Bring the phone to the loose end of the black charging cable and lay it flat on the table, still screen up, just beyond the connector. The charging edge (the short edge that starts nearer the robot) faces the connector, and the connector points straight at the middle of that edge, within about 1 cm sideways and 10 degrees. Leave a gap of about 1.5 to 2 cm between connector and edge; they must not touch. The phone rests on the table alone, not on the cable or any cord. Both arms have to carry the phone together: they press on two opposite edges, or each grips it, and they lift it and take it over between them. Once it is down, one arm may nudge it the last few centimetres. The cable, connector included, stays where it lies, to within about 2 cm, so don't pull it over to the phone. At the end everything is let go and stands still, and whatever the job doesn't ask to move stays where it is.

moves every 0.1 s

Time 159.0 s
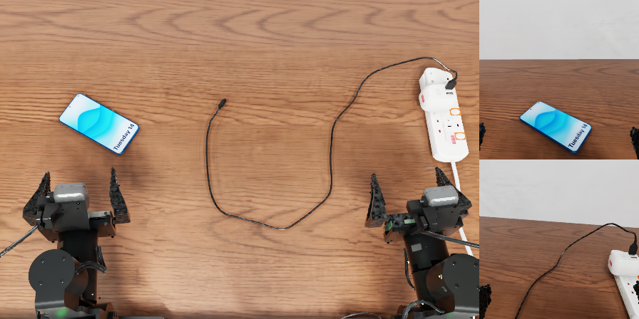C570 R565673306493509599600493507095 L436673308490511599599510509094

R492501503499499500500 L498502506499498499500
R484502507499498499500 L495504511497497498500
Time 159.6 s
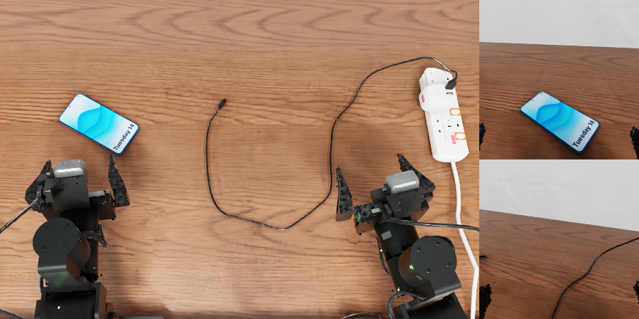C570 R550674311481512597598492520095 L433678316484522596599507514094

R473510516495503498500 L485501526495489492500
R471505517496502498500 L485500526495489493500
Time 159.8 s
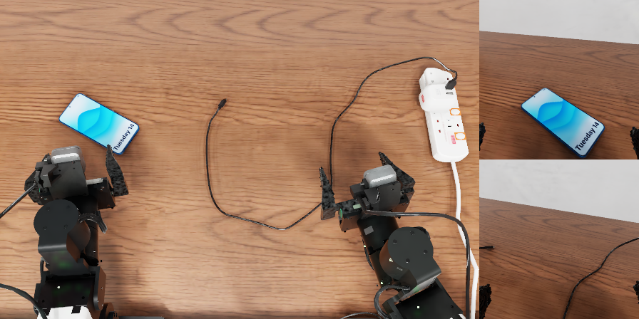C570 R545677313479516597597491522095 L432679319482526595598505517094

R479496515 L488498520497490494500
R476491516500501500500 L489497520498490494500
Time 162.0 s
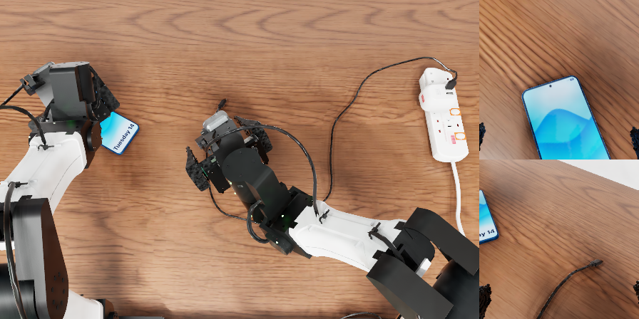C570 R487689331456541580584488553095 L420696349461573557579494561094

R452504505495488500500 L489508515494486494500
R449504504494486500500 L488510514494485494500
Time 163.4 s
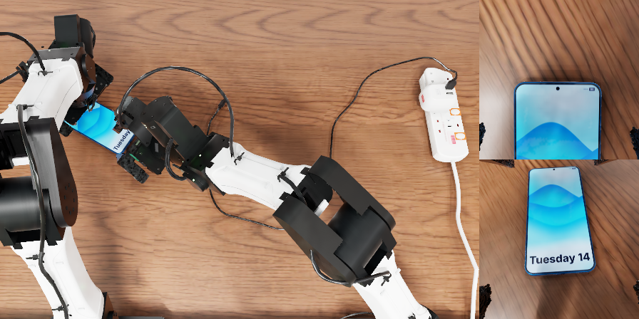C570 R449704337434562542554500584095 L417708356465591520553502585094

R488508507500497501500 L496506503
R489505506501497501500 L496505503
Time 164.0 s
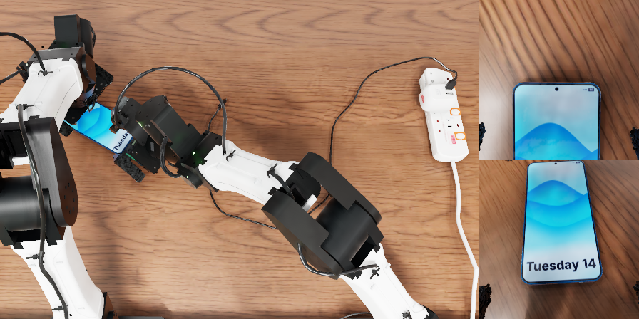C570 R446709338434563541553501585095 L417708356465591521553501585094

R490507505 L496505502
R491503505 L496505502
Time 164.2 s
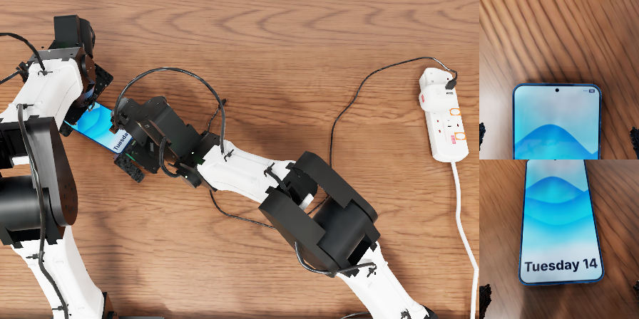C570 R446710339434564540553501585095 L416709356465591520553501585094

R492500504 L496503502
R492498504502498502500 L497502502
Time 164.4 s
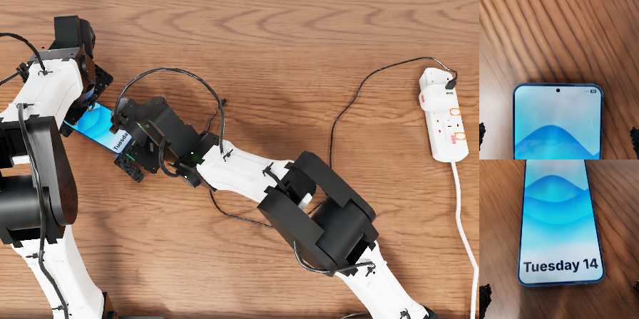C570 R445711339434564540553501585095 L416709356465591520553502585094

R493498504502498502500 L497502502
R493498503502498502500 L497502502
R493498503502498502500 L497501502
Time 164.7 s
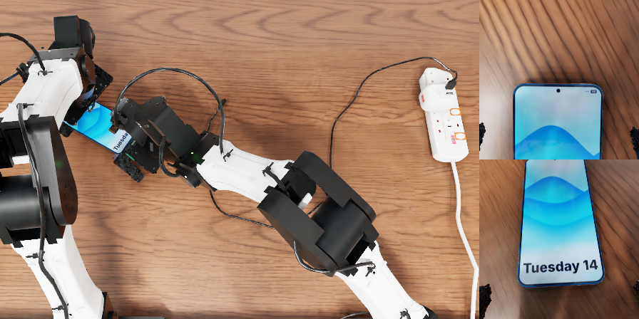C570 R445710339434563541553501585095 L416709356465591520553502585094

R493498503 L497502502
R493499503 L497502502
R493499503 L497502502
R493499503 L497502502
R493499503 L497502502
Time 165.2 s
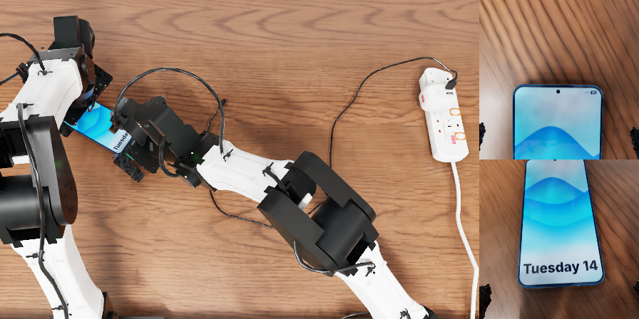C570 R445710339434563541553501585095 L416709356465591520553501585094

R493499503 L498501502
R495499502 L499500502
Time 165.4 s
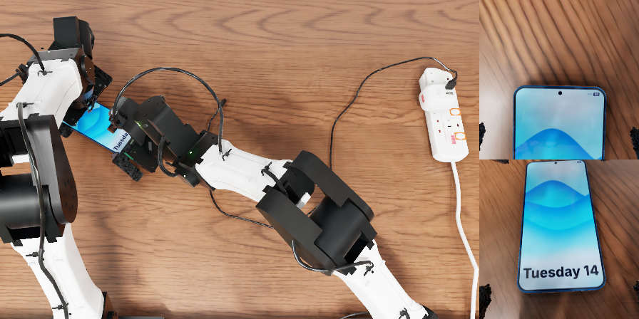C570 R444710339433562540552501585095 L416710356465592520552502585094

R497499501 L499498503
R498498501 L499498503
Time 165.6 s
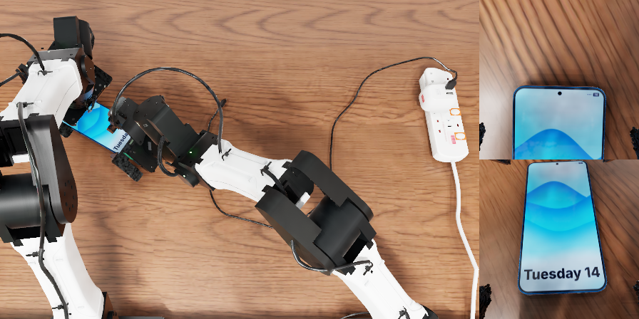C570 R444710339433562540552501585095 L416710356465591520552501586094

R498499501 L499498502
R498499501
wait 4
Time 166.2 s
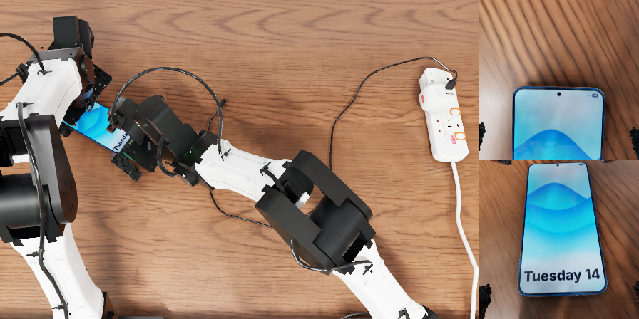C570 R444710339433562540552500586095 L416710356465591520552501586094

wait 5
R497507502 L500508498
R494513504 L499514496
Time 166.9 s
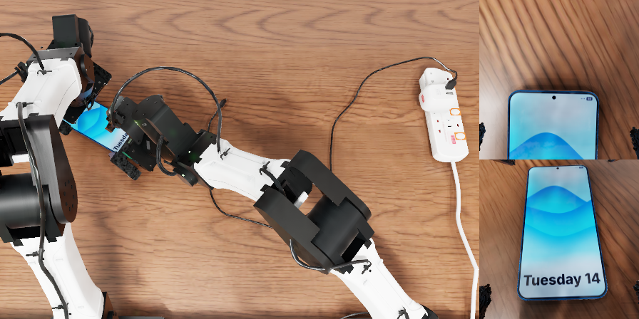C570 R443711340432561541551500586095 L415709358465591523552499586094

R495515503499499499500 L500516492
R497515501 L501521486495499500500
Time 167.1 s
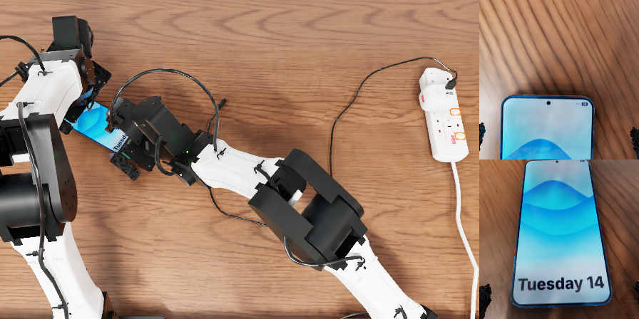C570 R442713341432562540551500586095 L415710358464590524552498586094

R497511501 L501522487495499500500
R497509501 L501521488496500500500
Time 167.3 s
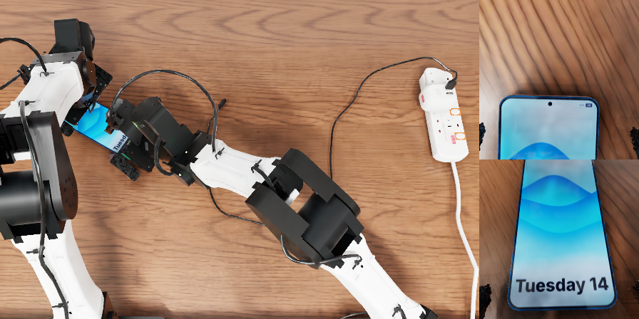C570 R441715341432562540551501586095 L415712358464591523551498586094

R498509501 L502519488496500500500
R498508501 L502517488496500500500
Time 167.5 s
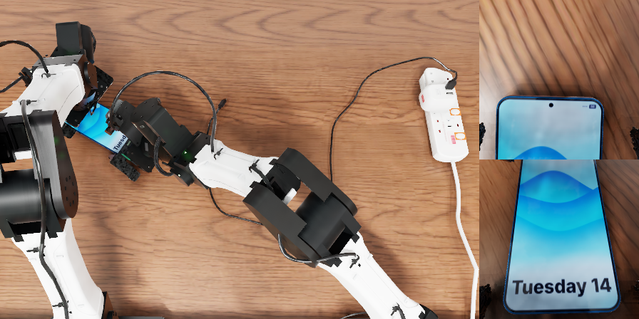C570 R441717341432562539551501586095 L415714358464591523551498586094

R498507500 L502517488496500500500
R499508500 L502518488496500500500
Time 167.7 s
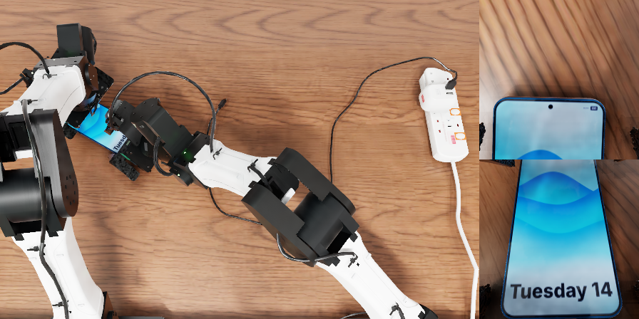C570 R440717342432561540551500586095 L415715358464591523551498586094

R500510499 L502518488495500500500
R501510498 L502515488495500500500
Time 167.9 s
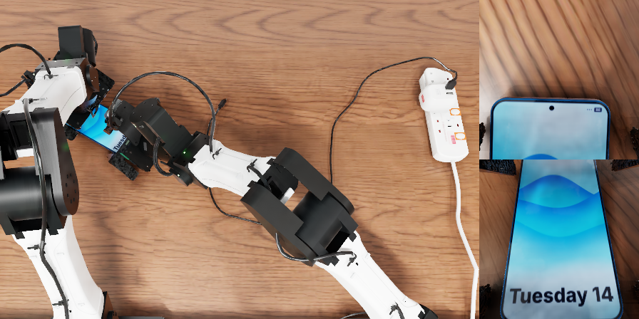C570 R440717342431561540551500586095 L415717358464591523551498586094

R503510498 L502511488496500500500
R503510498 L502508490497500500500
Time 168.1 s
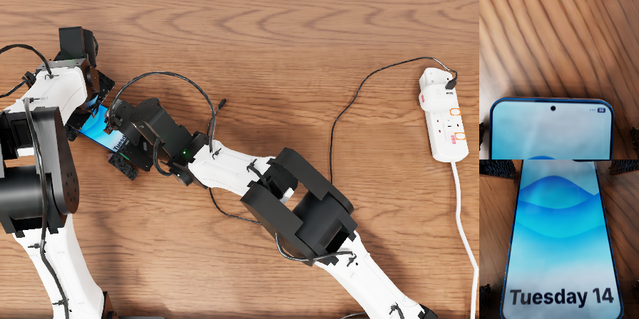C570 R440717342431560540550500586095 L415717357465591522551499586094

R503510497 L502508490497500500500
R503510497 L502508489497500500500
R504510497 L502508489497500500500
R504510498 L502508489497500500500
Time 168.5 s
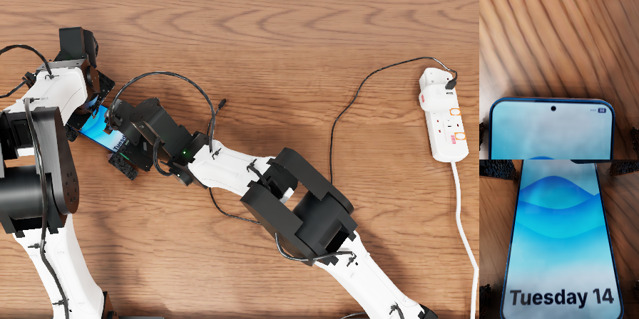C570 R440717342431560540550500586095 L415718357465591522551499586094

R504510497 L502507490497501500500
R503510497 L502507490497501500500
R503510497 L502507490497501500500
R504510498 L502507489497501500500
R504510498 L502507489497501500500
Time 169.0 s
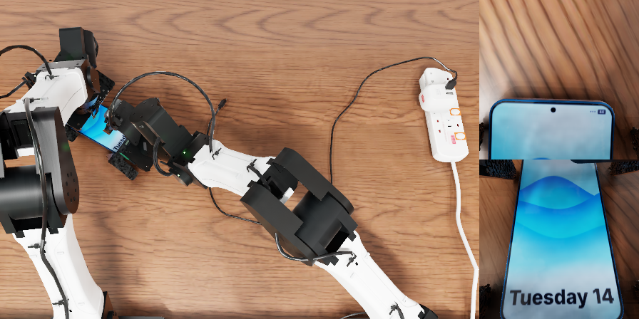C570 R440717342431560540550500586095 L415718357464591522551499586094

R503510497 L503507489496501500500
R503510497 L503507489496501500500
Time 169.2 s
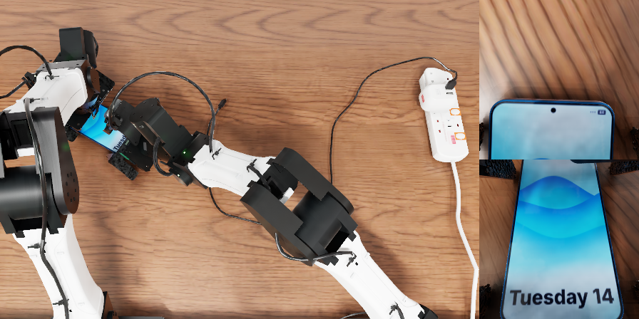C570 R440717342431560540550500586095 L415718357464591523551499586094

R503510497 L503507489496501500500
R504510498 L503507489496501500500
R504510498 L503507489496501500500
R504510498 L503507489496501500500
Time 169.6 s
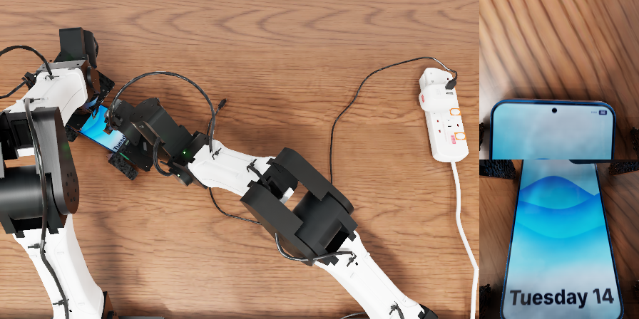C570 R440717342431560540550500586095 L415718357464590522551499586094

R503510497 L503507490496501499500
R503510497 L503507490497501499500
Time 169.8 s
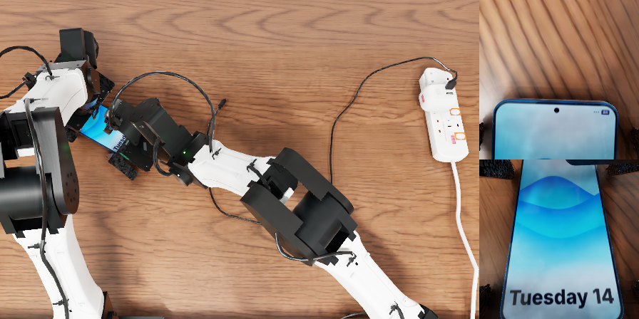C570 R440717342431560540550500586095 L415718357463590522551500586094

R504510498 L504506492497501499500
R504509498 L504506492497500498500
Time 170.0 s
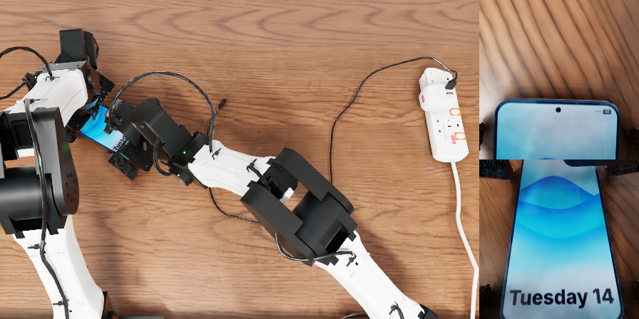C570 R440717342431560540550500586095 L415718357463590522551500586094

R504510498 L504506493497500498500
R503510498 L504506493497500498500
R503510497 L504506493497500498500
R503509497499500498495 L504506493497500498495
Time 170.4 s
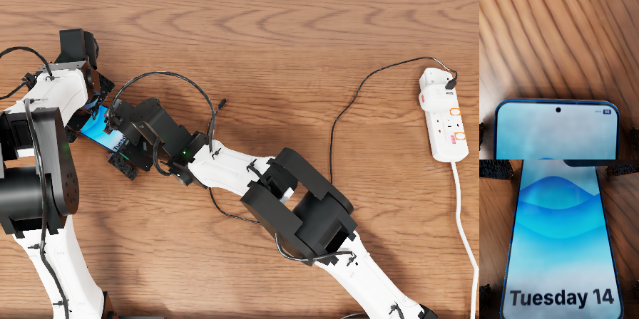C570 R440717342431560540550501586094 L415718357463590522551500586093

R504510498499500498495 L504506494498500498495
R504510498499501498492 L504506494498500498492
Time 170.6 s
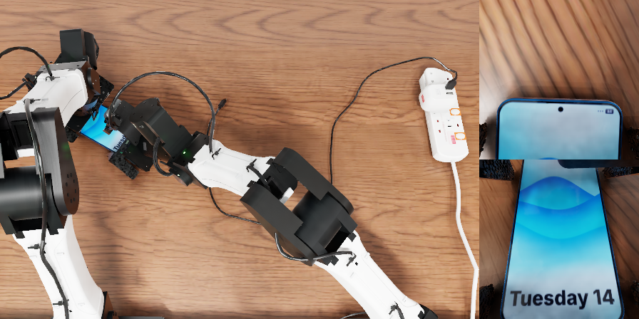C570 R440717342431560540550501586090 L415718356463590522551500586089

R504510497499500498492 L504506494498500498492
R505510497499501498492 L504506494498500498492
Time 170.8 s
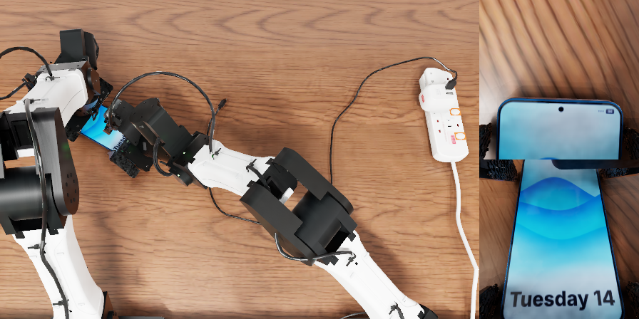C570 R439717342431560540550501587083 L415718356463590522551500586083

R505510498499501498492 L504506494498501498492
R505510497499501497492 L504506494498501498492
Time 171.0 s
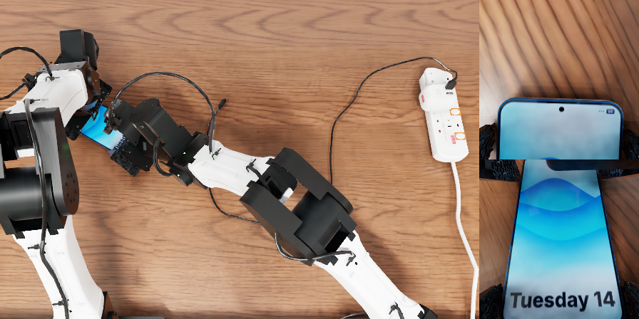C570 R439717342430560540550501587077 L414718356463590522551500586078

R505510497498501497492 L504506494497501498492
R506510498498501497492 L505506494497501498492
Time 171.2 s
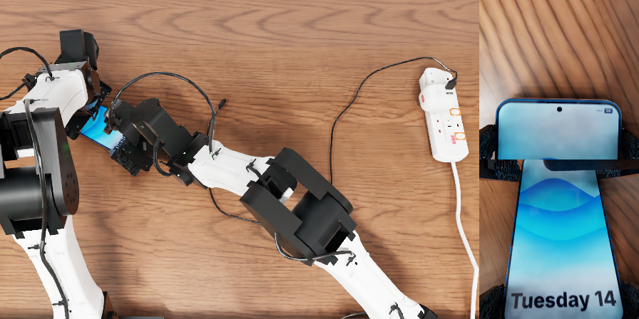C570 R439717342430560540550501587076 L414718356462590522551500586076

R506510498499501497495 L505506495498501498495
R505510497499501497495 L505506494497501498495
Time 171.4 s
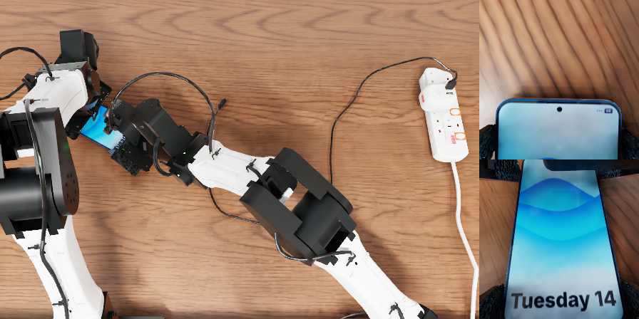C570 R439717342430560540550501587076 L414718356462590522551500586076

R505497497498501497506 L504495495497501498506
R505483498498501497500 L504484495498501498500
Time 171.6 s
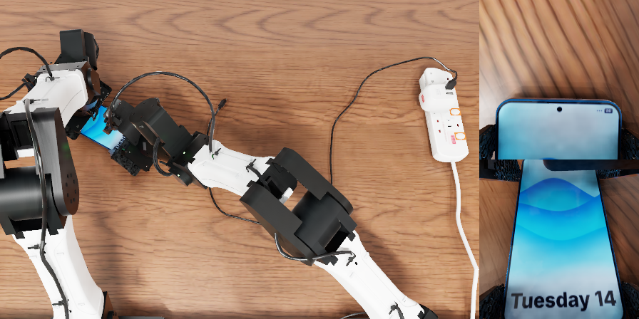C570 R439717342431561539550501587076 L414718356463590521550501586076

R506466499499502498500 L506470499498502498500
R506449500500504499500 L508456503500504498500
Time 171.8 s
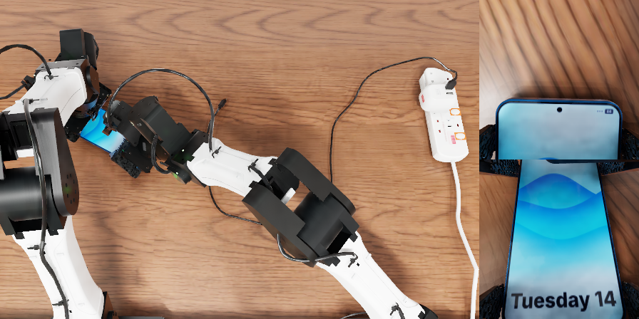C570 R440717340432563536549503587076 L415717354463591517549503587076

R511437507503512501500 L517446518503512499500
R516428515507519503500 L526439531506519501500
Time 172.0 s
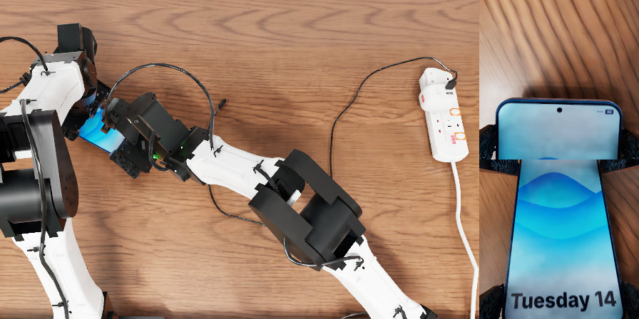C570 R441712339434566536551505586076 L417713354466593515552505585076

R522438520508525504500 L533447540508523502500
R527453520508527504500 L540462539507525502500
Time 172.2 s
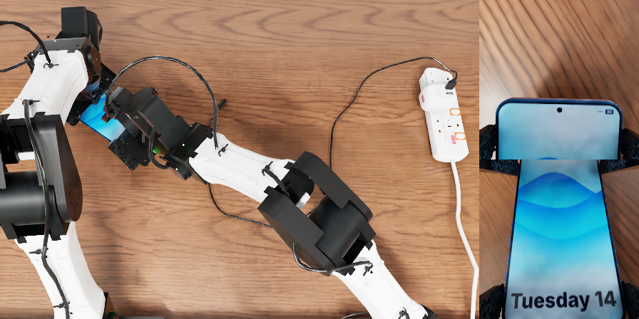C570 R444706342438565545560503580076 L422706359468592521561503579076

R523465515506522503500 L532477528505520501500
R522471514506522503500 L533483526503520501500
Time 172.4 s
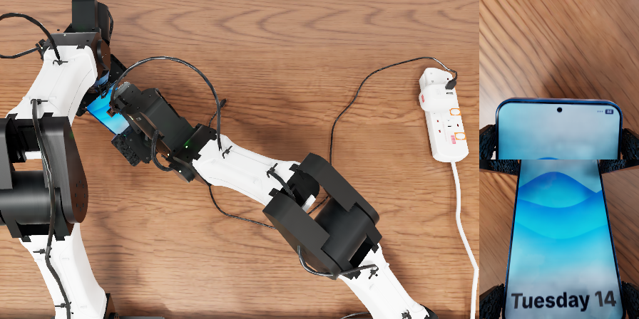C570 R447704344442564551567502574076 L426704363469592526568502574076

R524473515506523503500 L537488528502522501500
R524475514505521503500 L535490526502520500500
